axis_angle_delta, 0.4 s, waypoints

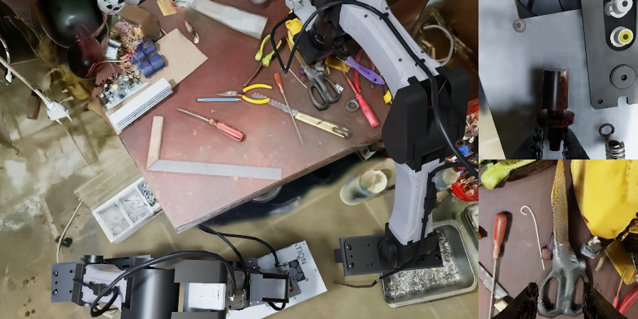R 435 -183 96, 11 3 -99, 44 -90 2, 33. L -39 -10 -133, 0 -17 -99, -99 -11 2, 16. Camera 8 17 898, 25 -2 -97, -9 -100 0

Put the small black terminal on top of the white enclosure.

right position: 0.0 0.0 0.0; rotation: 0.46 0.26 0.85 0.6; gripper: 3.3
left position: 0.3 0.6 -0.5; rotation: -0.15 -0.97 -0.21 1.5; gripper: 0.1
